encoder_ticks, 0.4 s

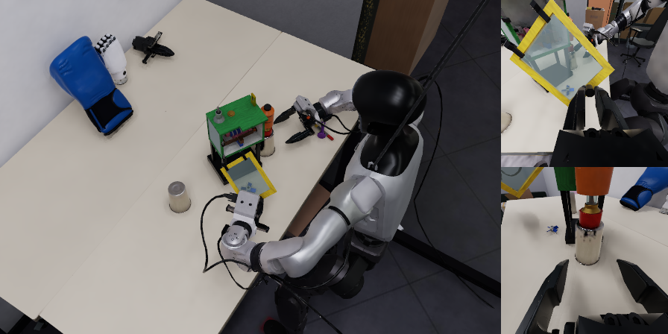R joints -30 -63 56 11 56 -22 29, 307 -113 48, 54 79 -30, 83 -56 0, 75. L joints -45 92 -79 6 -79 -37 -67, 226 170 130, 16 -93 -32, -98 -18 4, 13. Camera -96 729 1237, 29 -48 -83, -85 -52 0
1703,1336,2689,2174,2690,1800,2373,75,1532,3096,1144,2119,1150,1631,1287,13

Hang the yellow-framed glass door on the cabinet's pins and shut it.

1703,1336,2689,2174,2690,1800,2373,76,1592,3144,1123,1831,872,1676,1439,0
